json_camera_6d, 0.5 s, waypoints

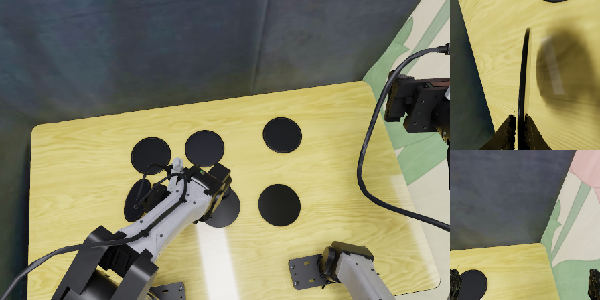R 296 -107 447, 7 -66 75, 99 -3 -12, 93. L -188 125 736, -76 5 65, 61 39 69, 9. Camera 824, 0 -34 -94
{"right": {"position": [0.296, -0.107, 0.447], "rotation": [-0.099, -0.751, -0.653, 0.992, -0.025, -0.121], "gripper": 0.093}, "left": {"position": [-0.188, 0.125, 0.736], "rotation": [0.221, -0.919, 0.327, 0.614, 0.392, 0.685], "gripper": 0.009}}

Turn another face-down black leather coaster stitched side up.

{"right": {"position": [0.297, -0.107, 0.447], "rotation": [-0.098, -0.752, -0.652, 0.992, -0.026, -0.120], "gripper": 0.093}, "left": {"position": [-0.173, 0.140, 0.778], "rotation": [0.224, -0.916, 0.333, 0.621, 0.398, 0.676], "gripper": 0.042}}
